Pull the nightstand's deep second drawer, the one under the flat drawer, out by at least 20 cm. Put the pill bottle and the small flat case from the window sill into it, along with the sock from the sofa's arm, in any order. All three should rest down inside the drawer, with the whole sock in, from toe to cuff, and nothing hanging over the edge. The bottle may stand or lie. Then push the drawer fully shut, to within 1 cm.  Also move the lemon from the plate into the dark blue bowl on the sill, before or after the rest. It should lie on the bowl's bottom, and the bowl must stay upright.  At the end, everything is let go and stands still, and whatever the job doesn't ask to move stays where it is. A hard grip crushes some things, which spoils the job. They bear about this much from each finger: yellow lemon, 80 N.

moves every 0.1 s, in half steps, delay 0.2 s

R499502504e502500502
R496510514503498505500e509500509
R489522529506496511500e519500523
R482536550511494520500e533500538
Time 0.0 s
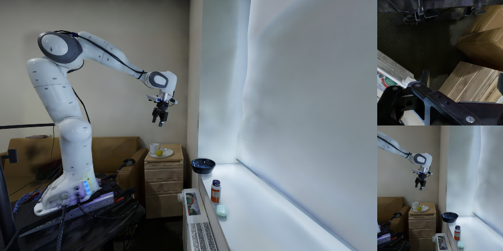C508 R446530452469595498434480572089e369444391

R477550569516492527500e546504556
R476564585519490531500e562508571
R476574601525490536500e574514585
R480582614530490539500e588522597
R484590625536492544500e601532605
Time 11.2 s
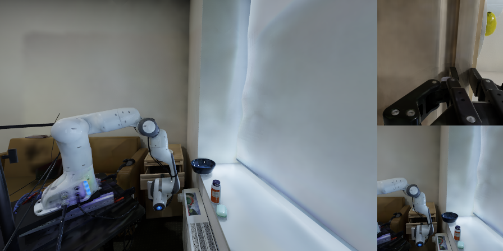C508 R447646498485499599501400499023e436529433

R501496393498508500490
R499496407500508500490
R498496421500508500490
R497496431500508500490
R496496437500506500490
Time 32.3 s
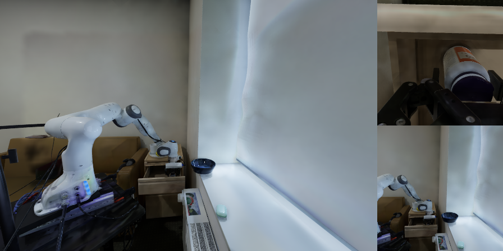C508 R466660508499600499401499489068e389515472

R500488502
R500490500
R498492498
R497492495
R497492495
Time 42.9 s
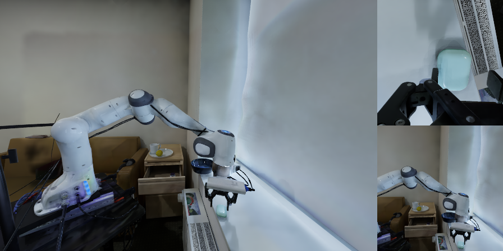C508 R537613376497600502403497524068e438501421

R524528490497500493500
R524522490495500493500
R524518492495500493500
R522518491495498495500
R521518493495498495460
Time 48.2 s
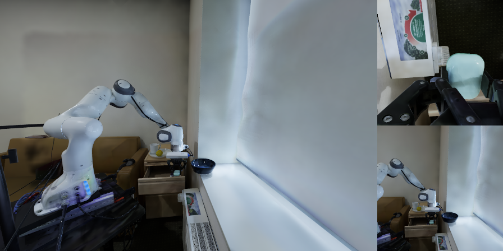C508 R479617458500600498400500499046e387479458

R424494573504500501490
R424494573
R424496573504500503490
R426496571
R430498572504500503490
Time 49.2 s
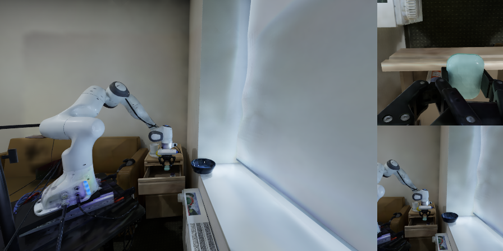C508 R456623488499600500400499492046e373480462

R446510574500498498490
R448516573
R453530567498500498490
R457542564498500498490
R465558555
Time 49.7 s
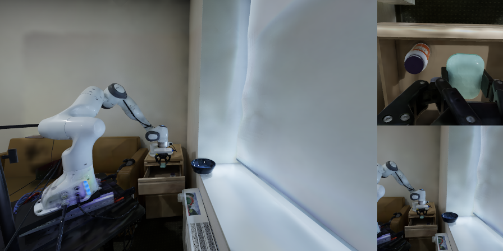C508 R444627504499600501401499489046e367484465

R474570547
R484580534498502498490
R494588525
R503592517
R510594512
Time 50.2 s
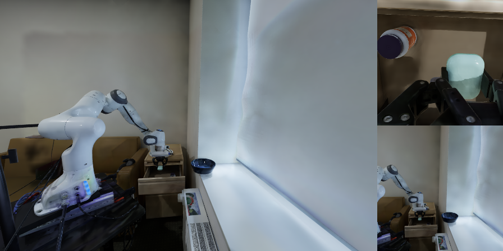C508 R437641511499600500401499487046e366495470

R515590510
R515586510
R512574512
R512564514
R512548514
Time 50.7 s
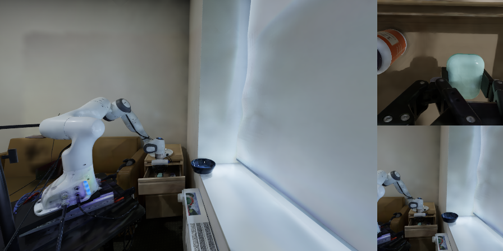C508 R437658511499600499401499490046e369507474

R510538514
R510530514
R510524514
R510512512
R510508512
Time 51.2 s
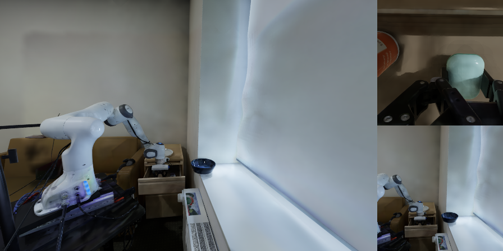C508 R437667511499600499401499490046e371515475

R509506509
R509506509
R507506509
R509506509
R509506509
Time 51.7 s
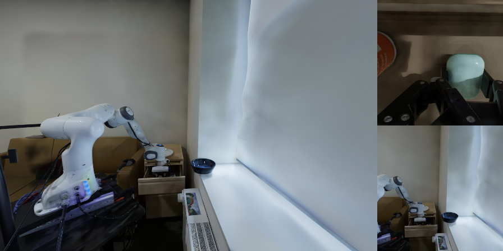C508 R437670512499600499401499490046e372518476

R509504507
R509500507502496498516
R507498507502496498516
R507498505502496498516
R507498505502498498510
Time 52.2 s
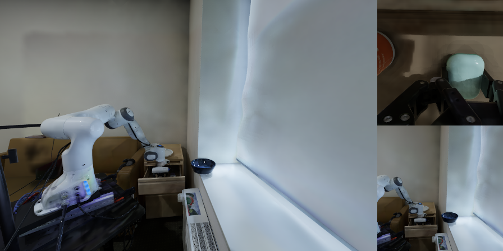C508 R438672512499600499401499490052e372520476

R507494505
R505492505
R503492505
R502494502
R500494500
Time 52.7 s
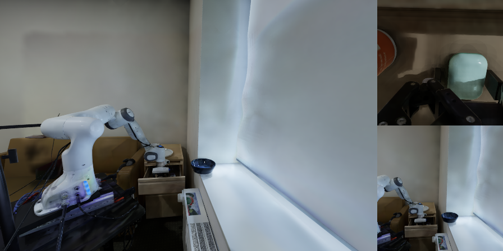C508 R439672513500600500401500489062e373520476

R500494500
R498494500
R498496500
R498496500
R498496500
R498496500
R498496500
R498496498
R498496498
R498498498
R497498495
R497498495
R497498495
R497500495
R497498495
R496498497
hold
R498466500
R498436500
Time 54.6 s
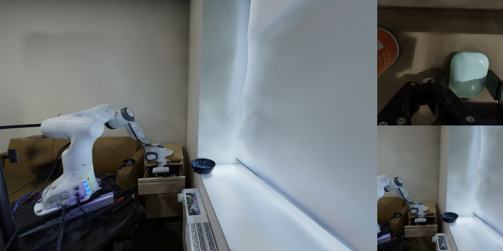C508 R439671513500600500401500489062e372518476

R498392500
R494360499
R480342497
R468334495497498506500
R438346494495500507527
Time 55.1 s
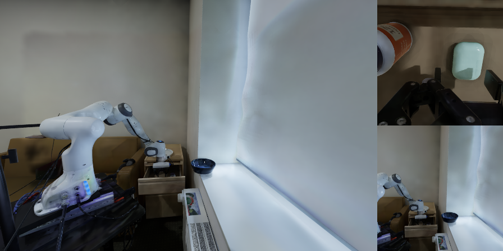C508 R440652515502600502401502488062e367505473

R412360494495502507527
R387382498493504507523
R372398500493502505514
R380416501493502505505
R396430502495504503500
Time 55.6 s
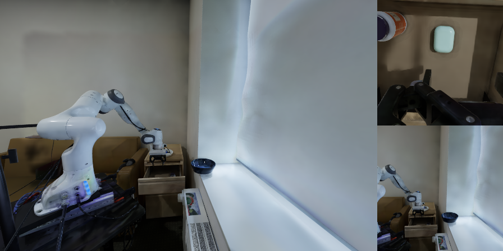C508 R424629516498600501401498487088e356487466

R410440504495504503500
R422444508495504503500
R423450514495504503500
R422452520
R421458528
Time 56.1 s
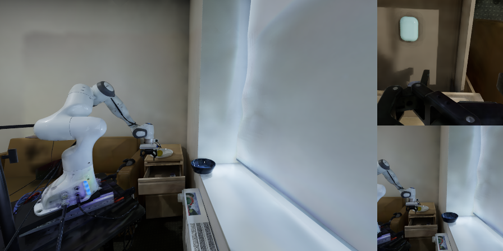C508 R407621518495600500401496487088e347477458

R420464532
R419470536
R421476540
R424482545
R425486549
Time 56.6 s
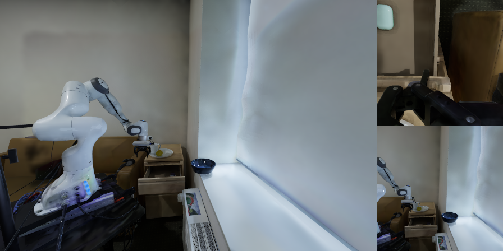C508 R389616523494600500401494487088e340474453

R428492557
R427496565
R431502566
R435508567497502495500
R448512563495502495500
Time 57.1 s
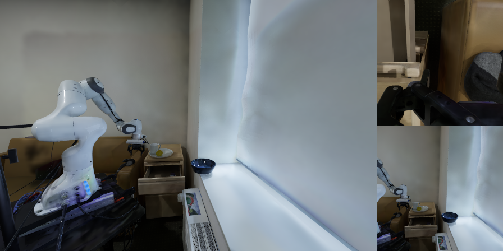C508 R374614529492600500401492487088e335474451

R456516558495502493500
R467516554495502493500
R474516549495502491500
R479516543495502491500
R482514540495502491500
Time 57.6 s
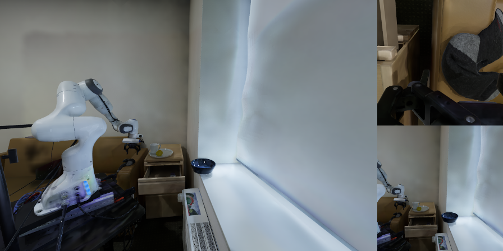C508 R363615535491600500401491487088e331476451

R490512535497502491500
R493512533497502493500
R493512533497502493500
R493512533497502493500
R491512533497502493500
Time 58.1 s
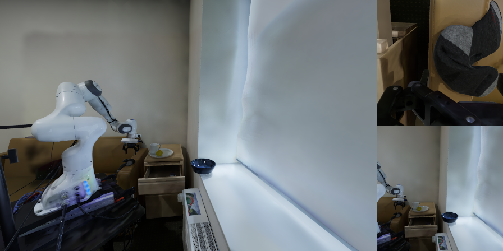C508 R360615537492600500401492487088e330478451

R489512533495502493500
R489512533495502493500
R493512529495502491500
R498512526497502491500
R502512523497502491500
